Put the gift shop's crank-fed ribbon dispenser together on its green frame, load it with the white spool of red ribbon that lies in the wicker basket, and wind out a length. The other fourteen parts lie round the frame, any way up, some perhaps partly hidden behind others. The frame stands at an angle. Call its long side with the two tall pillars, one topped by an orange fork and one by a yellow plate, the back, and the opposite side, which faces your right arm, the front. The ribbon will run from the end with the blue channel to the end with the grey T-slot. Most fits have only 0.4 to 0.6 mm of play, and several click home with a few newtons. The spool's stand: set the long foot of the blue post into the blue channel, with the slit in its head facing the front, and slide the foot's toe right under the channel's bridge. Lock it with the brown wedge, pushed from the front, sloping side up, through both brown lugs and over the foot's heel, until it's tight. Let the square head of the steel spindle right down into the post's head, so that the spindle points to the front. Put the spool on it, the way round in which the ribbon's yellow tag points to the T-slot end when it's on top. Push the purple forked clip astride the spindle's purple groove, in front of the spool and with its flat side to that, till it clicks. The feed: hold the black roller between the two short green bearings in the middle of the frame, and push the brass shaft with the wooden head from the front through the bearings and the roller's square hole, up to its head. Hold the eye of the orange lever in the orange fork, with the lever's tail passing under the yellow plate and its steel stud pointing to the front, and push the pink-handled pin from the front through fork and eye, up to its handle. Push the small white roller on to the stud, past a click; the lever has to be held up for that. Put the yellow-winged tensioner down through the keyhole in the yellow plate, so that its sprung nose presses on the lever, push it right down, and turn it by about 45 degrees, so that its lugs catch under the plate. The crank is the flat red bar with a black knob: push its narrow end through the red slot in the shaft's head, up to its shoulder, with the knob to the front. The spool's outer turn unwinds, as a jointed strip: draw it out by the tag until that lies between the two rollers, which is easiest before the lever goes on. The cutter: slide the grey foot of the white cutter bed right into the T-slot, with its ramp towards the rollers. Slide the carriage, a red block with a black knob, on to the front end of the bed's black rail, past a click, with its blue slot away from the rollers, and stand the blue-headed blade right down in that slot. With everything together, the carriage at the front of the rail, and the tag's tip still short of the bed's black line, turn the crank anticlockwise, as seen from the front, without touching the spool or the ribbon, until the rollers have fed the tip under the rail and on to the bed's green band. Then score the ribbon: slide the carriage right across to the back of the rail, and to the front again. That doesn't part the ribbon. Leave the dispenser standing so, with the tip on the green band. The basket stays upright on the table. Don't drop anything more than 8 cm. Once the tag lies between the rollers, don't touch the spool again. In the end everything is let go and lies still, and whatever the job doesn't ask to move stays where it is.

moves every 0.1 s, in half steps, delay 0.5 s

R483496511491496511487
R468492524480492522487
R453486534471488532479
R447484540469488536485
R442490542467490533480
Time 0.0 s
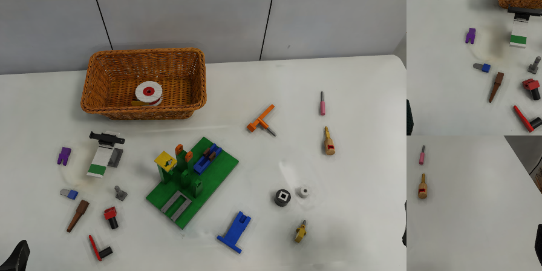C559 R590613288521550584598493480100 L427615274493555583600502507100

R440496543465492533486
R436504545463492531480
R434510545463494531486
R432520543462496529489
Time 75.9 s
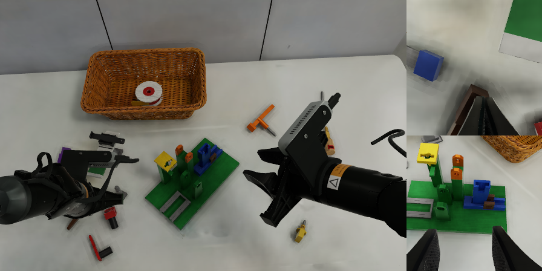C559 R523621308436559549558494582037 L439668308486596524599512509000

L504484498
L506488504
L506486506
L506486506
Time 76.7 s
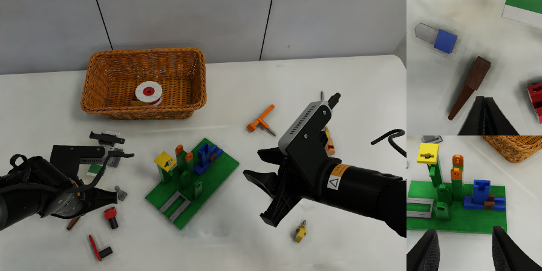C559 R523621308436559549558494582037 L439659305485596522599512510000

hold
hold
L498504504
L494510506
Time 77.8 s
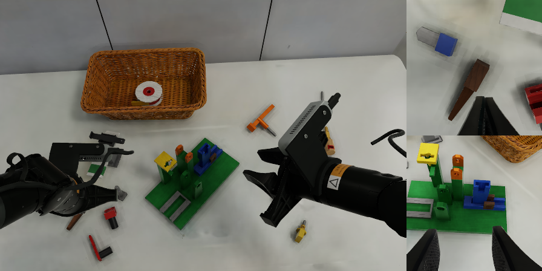C559 R523621308436559549558494582037 L439658306486596523599512511000

L496510498
L496510498
L496508498
L498506498
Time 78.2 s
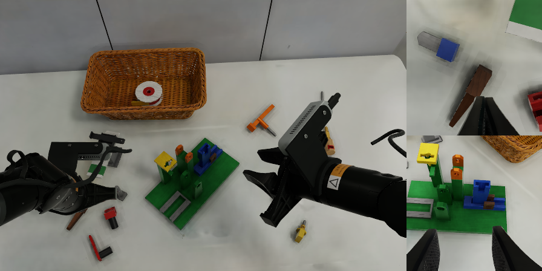C559 R523621308436559549558494582037 L438658307486596523599511511000

hold
hold
hold
hold
L498506502
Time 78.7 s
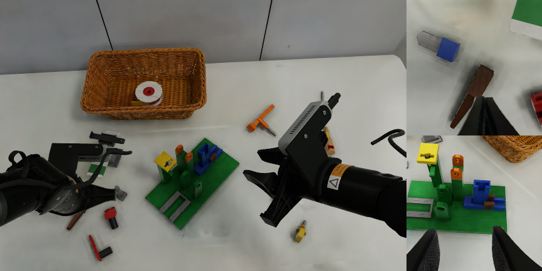C559 R523621308436559549558494582037 L438659307486596523599512511000

L498512504
L498510504
L498512504
L498512506
L498512504
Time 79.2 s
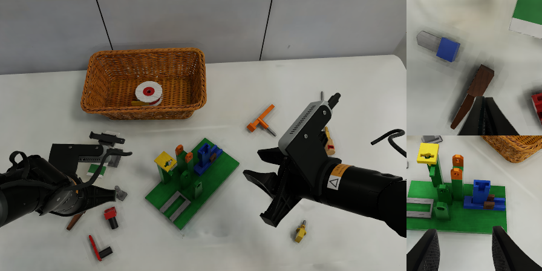C559 R523621308436559549558494582037 L438660306486596523599512510000

L498512506
L498514506
L498510504
L498512504500498502500
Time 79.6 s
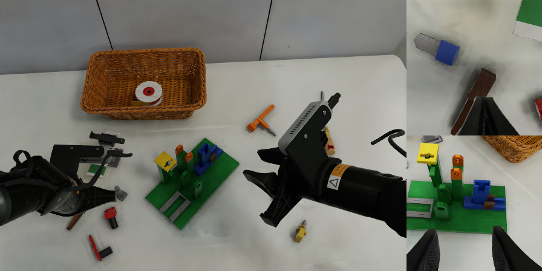C559 R523621308436559549558494582037 L437662307486596523599512509000

L498514504
L498510504
L500508504
L500508502
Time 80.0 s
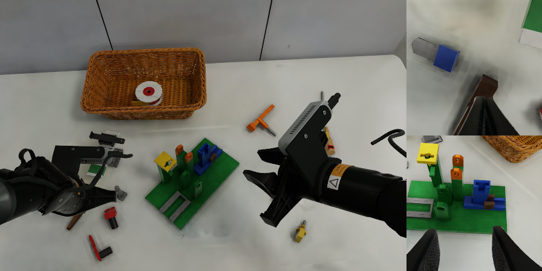C559 R523621308436559549558494582037 L437664308486596523599512509000

L500510502
L500510500
L500510500
L500510500
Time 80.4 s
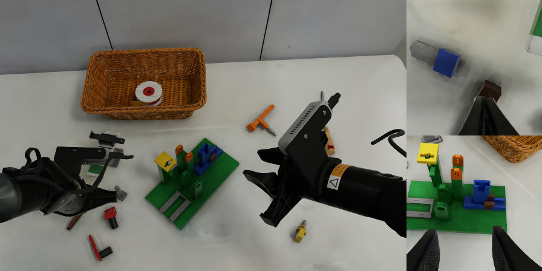C559 R523621308436559549558494582037 L436666308485596522599513510000

L500506500
hold
L500500500
hold
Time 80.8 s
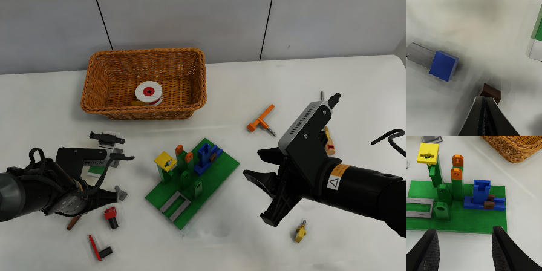C559 R523621308436559549558494582037 L436668309485596522599513510000

hold
hold
L500502500
L500504498500500500500
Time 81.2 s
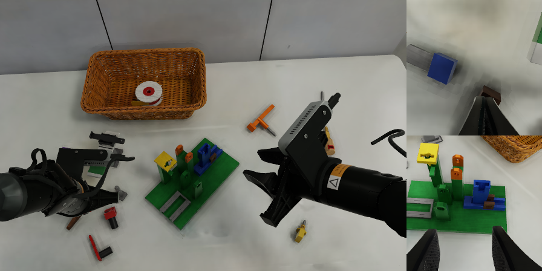C559 R523621308436559549558494582037 L436668309485596523599513510000

L508504495
L517504491
L517504491
L517504489
L511504491
L505504492
L498498494
L496492494
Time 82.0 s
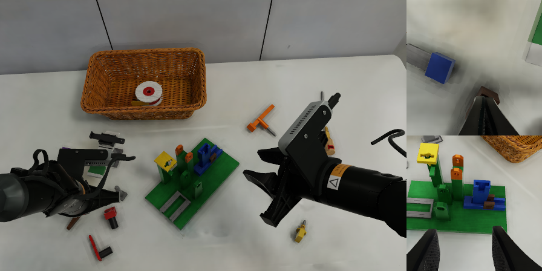C559 R523621308436559549558494582037 L437668309485596523599513511000

L494480494
L493466493
L499440488
L505422484
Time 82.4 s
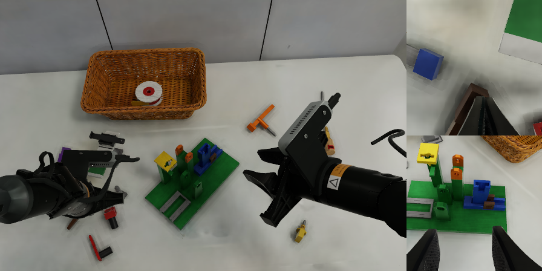C559 R523621308436559549558494582037 L439668308485596523599512511000

L507438489
L506464494
L502484498
L502488502
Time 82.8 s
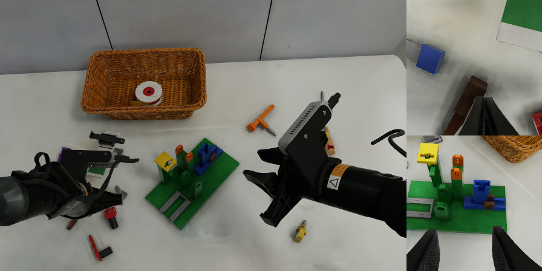C559 R523621308436559549558494582037 L439666307485596523599513509000

L504488504
L504488504
L502490504
L502494502
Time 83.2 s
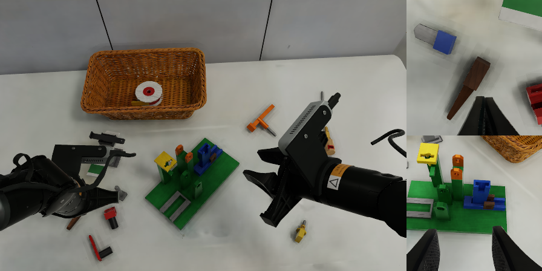C559 R523621308436559549558494582037 L439659305485596522599513510000

hold
hold
hold
L496504502
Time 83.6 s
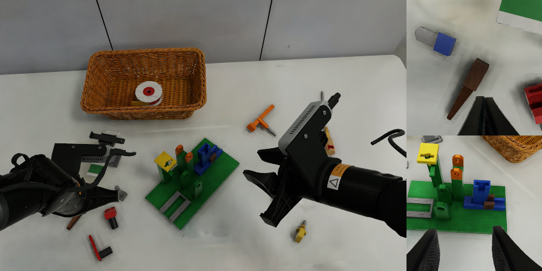C559 R523621308436559549558494582037 L439658306485596523599513510000

L494510504500500498500
L490512505
L488518505
L490520505
L494518502
L496514498
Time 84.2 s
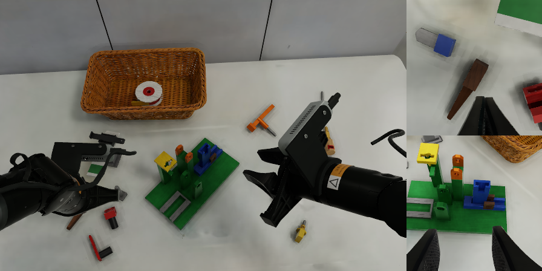C559 R523621308436559549558494582037 L439657306485596523599513510000

L498512498
L498512496
L498512496
L496510498
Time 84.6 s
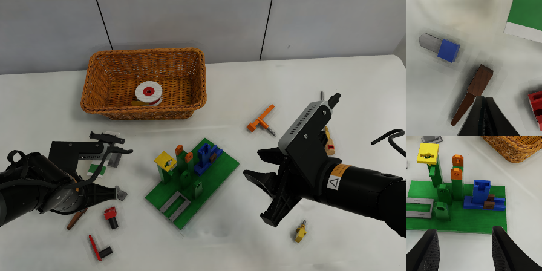C559 R523621308436559549558494582037 L438658307486596523599512510000

L496508498
L498504500
hold
hold
hold
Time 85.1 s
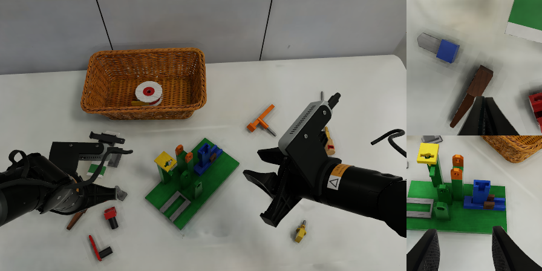C559 R523621308436559549558494582037 L438659307486596523599512510000

L498506502
L498512502
L498512502
L498512504
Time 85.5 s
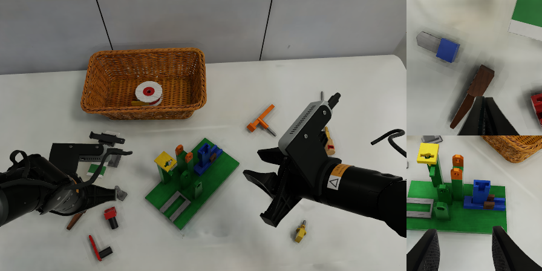C559 R523621308436559549558494582037 L438660307486596523599512510000

L498512506
L498510506
L498512506
L498514506
L498512504
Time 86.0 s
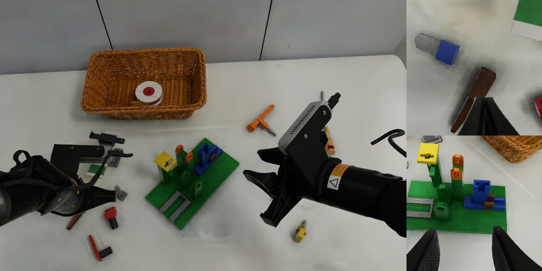C559 R523621308436559549558494582037 L437661307486596523599513509000

L498512504
L498514504
L498510504
L500508502
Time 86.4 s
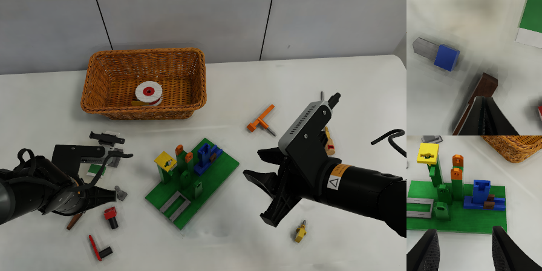C559 R523621308436559549558494582037 L437663308486596523599513509000

L500508502
L500510500
L500510500
L500510500
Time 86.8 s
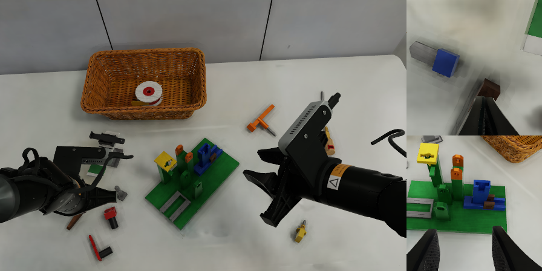C559 R523621308436559549558494582037 L436666308486596523599513509000

L500510502
L500506500
hold
hold
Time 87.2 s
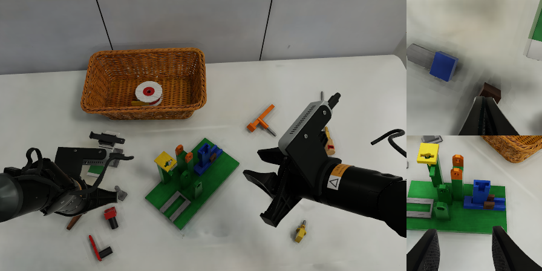C559 R523621308436559549558494582037 L436667309486596523599513509000

hold
hold
L500504498
L500504500
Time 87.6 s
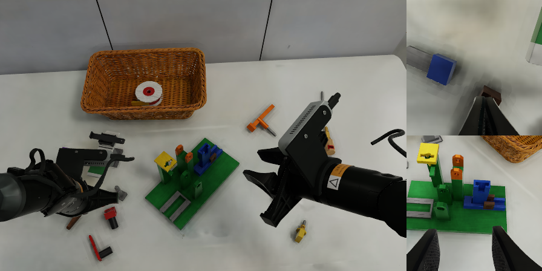C559 R523621308436559549558494582037 L436668309486596523599512509000

L506504494500502500500
L513504487
L513504485
L513506483
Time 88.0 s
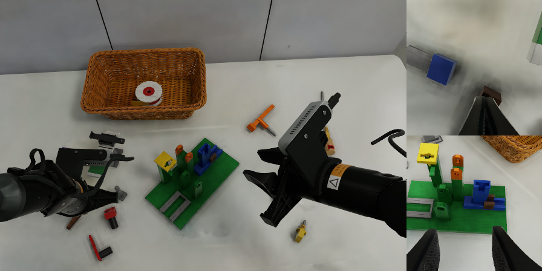C559 R523621308436559549558494582037 L436668309486596523599512509000

L511506485
L507506487
L503500488
L499494492496498500500
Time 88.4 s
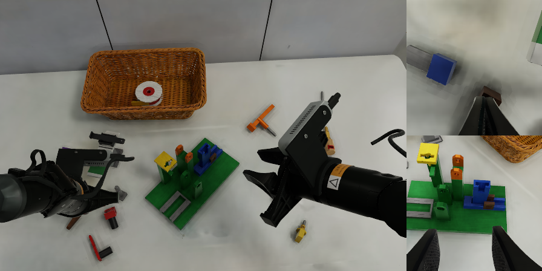C559 R523621308436559549558494582037 L437668309485596524599513510000

L497480492
L497466492
L501440490
L507420489
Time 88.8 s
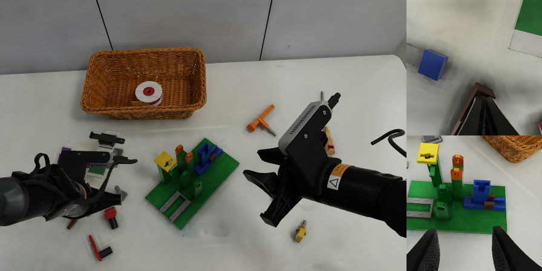C559 R523621308436559549558494582037 L438668308486596525599512509000

L509436491
L508464495
L504484498
L504486504
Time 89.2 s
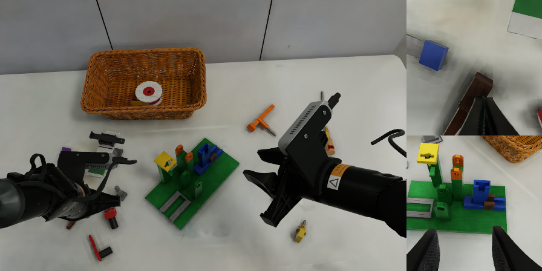C559 R523621308436559549558494582037 L438666306486596523599512509000

L506486504
L506486506
L504490504
L502494502
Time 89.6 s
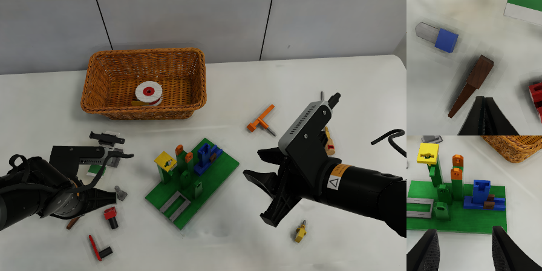C559 R523621308436559549558494582037 L438659305485597522599513510000

hold
hold
hold
hold
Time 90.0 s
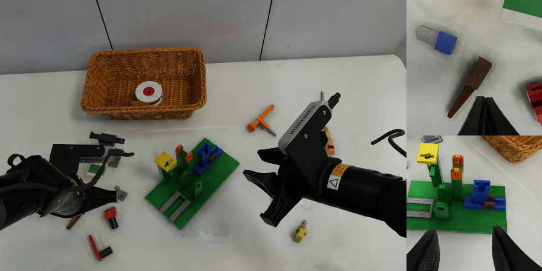C559 R523621308436559549558494582037 L439658305486596523599512510000

L496502502494514500514
L492502505488530497514
L489504507484542497524
L489506507480546496515
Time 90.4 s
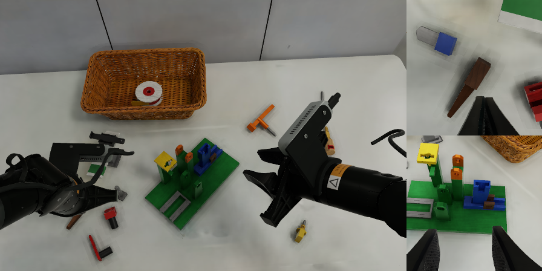C559 R523621308436559549558494582037 L439657305486596523599512510000

L490510505480546496508
L490510505480548494500
L492510503480548494500
L492510503480548494500
L494510502486532497500
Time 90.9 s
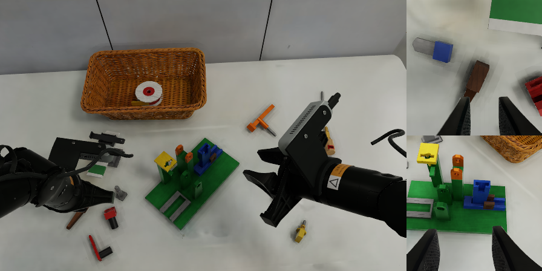C559 R523621308436559549558494582037 L438657307491598520599511493023

L496508498492516497500
L496508496
L496506496
L496506498
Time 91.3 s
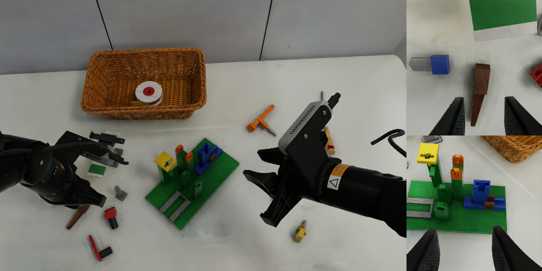C559 R523621308436559549558494582037 L437657309498599512594506466027

L496506498
L498506498
L498504498
hold
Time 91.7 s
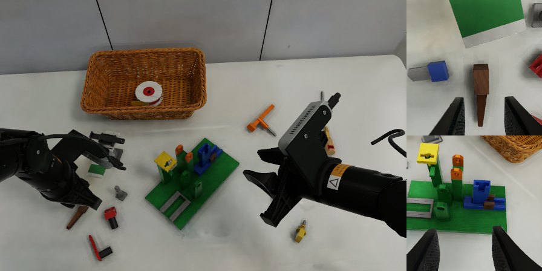C559 R523621308436559549558494582037 L437658309501600508589503455027

hold
hold
hold
L500520500
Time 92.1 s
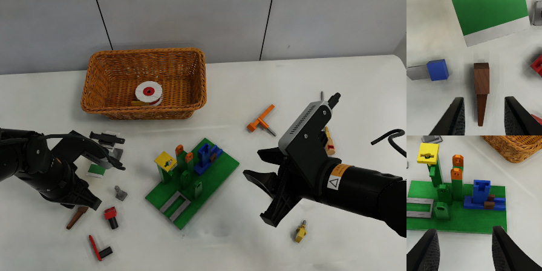C559 R523621308436559549558494582037 L437658309501600507590503456027

L502536502
L502538500
L502536502
L500532504
L500530504
L500524504502500498500
L500516504
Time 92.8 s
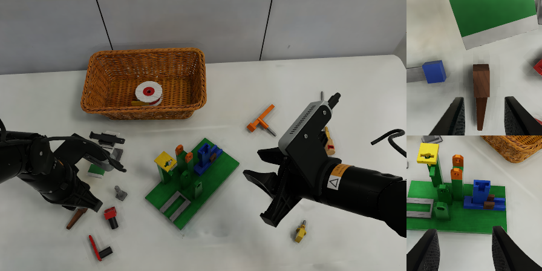C559 R523621308436559549558494582037 L437661308501600505590502456027

L500516502
L502518502
L500520502
L500518502
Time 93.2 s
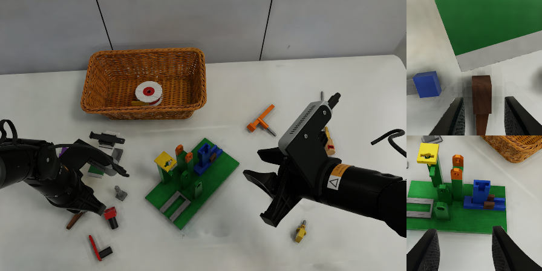C559 R523621308436559549558494582037 L437666308501600505590502456027

L500512502
L500506500
hold
hold
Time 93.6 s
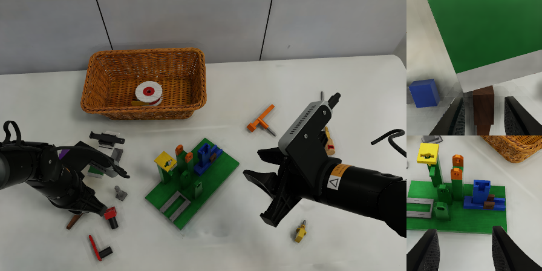C559 R523621308436559549558494582037 L437669309501600505590501456027

hold
hold
hold
hold
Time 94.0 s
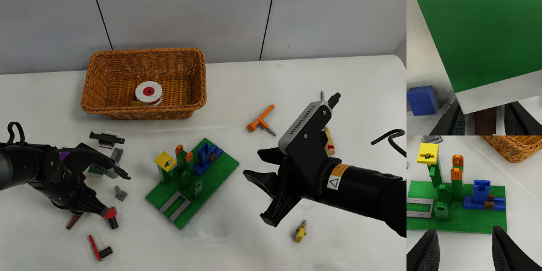C559 R523621308436559549558494582037 L437671309501600505590501456027

hold
hold
L500500502500500500472
L500500500500500500472
L500500500500500500486
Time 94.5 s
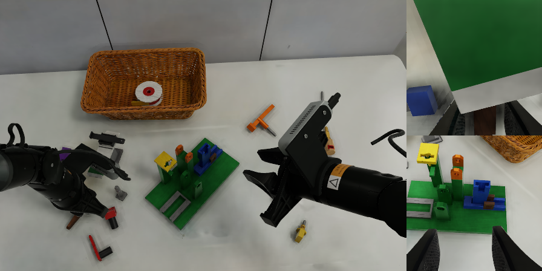C559 R523621308436559549558494582037 L437671309502600506590501456027

L500500502500500500487
L500500500500500500487
hold
hold
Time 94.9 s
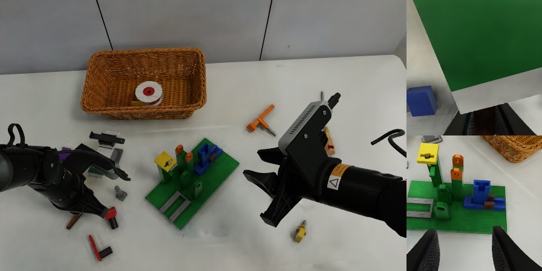C559 R523621308436559549558494582037 L437671309502600506590501456014

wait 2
R492506503509492491500
R481514507520482482500
R473518512528476476500
R471520516532472474500
R469518516534472475500
R467518513534472475500
R463518511532472476500
R463516509534472475500
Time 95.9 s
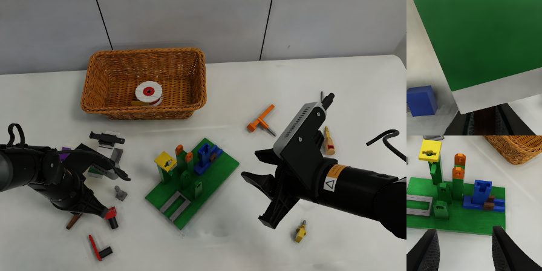C559 R522622308437560549553488584037 L437671309502600506590501456014

R463518507534470475500
R463518505536470475500
R462518503534468477500
R460518501534468479500
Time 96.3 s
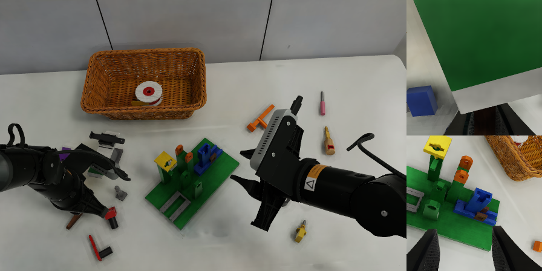C559 R517626310437560549536467587037 L437671309502600506590501456014

R458518499534468479500
R458518497536468479500
R456518494536468481500
R456518492536466481500
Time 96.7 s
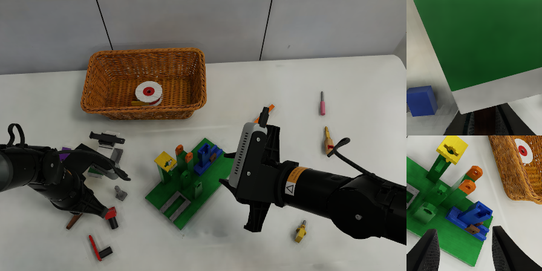C559 R511629310437560549516448584037 L437671309502600506590501456014

R457518490535468483500 L504476500
R455518486535466483500 L506452498498498498490
R457520485535466483500 L531440494495490486490
R457522485533468483500 L555438490492480473490
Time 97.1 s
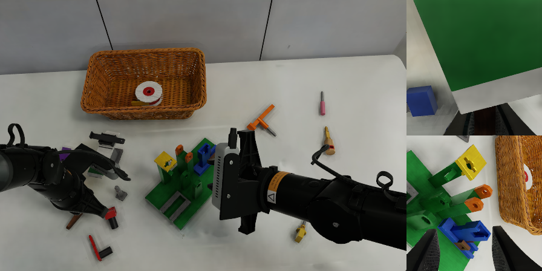C559 R505632309435560547494434575037 L437671309502600506590501456014

R469516487525476488500 L553456490492484475490
R469520485525476490500 L563462489492484471490
R465526483527474490500 L573462490491484467490
R471522486521478492500 L561468493494486473490
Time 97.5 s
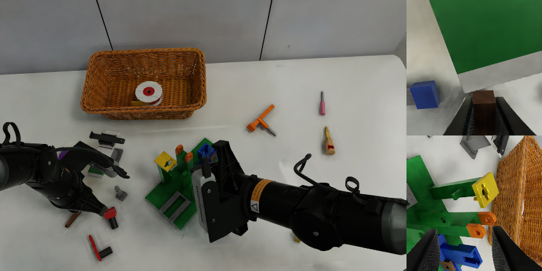C559 R499635307432558546474423559037 L437667309502600506590500457014

R470528478523476490500 L567472493492486469490
R466534471525472490500 L575478492493484465490
R472528478521476492500 L561482493494488473490
R474530476521476494500 L561488491492488473490
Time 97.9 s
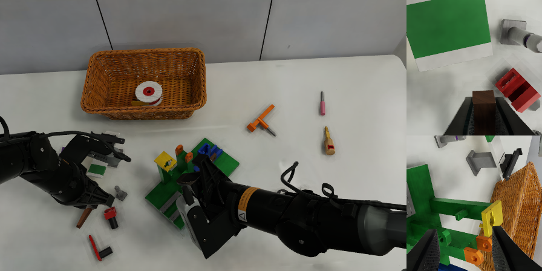C559 R493638305430556543461418543037 L446661307516599503594486468014

R476532472520476496500 L559494487490488473490
R476534470521476494500 L559498485490488473490
R488526477514482495500 L541500487493492481490
R494526477510486495500 L535502491495494486490
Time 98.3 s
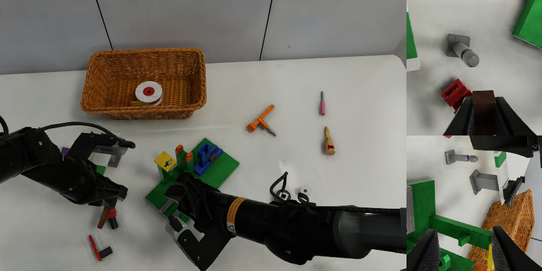C559 R489643302427555540452417527037 L456658307532595503593469479014

R496526478508486495500 L531504494495494486490
R496528478508486495500 L531504494495494488490
R498528478508486495500 L527504494497494488490
R498526480506488494500 L525502494497496490490
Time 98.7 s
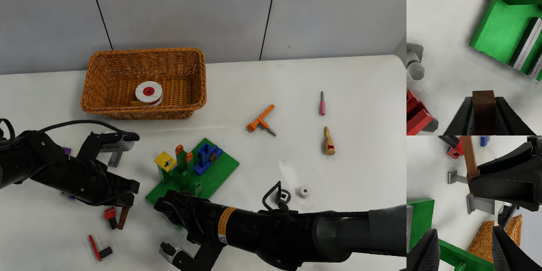C559 R484646298423553537448416512037 L464657306544590503589456488014

R500524480506488496500 L522502496497496490490
R499524482506490496500 L524502496497496490490
R499522482506490496500 L522504496497496492490
R503520486504492496500 L516504495498500494490
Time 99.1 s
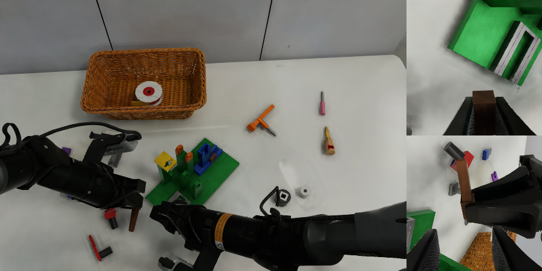C559 R482649295421552534446416505037 L468657305551586503586450493014

R505516490502494496500 L510502495
R507514493 L506500494
R506514494 L504500494
R508514495 L504500494
